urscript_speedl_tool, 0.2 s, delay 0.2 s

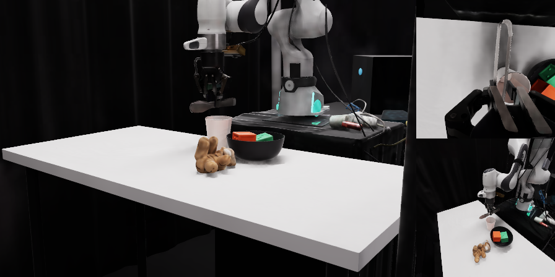R 15 174 1488, 1 100 2, 79 0 -62, 27. Camera 325, 0 19 98, 100 1 0

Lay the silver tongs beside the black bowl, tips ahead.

speedl(in_tool([-0.015, 0.098, 0.001, 0.00, -0.01, 0.02]), a=5)
rq_move(255)
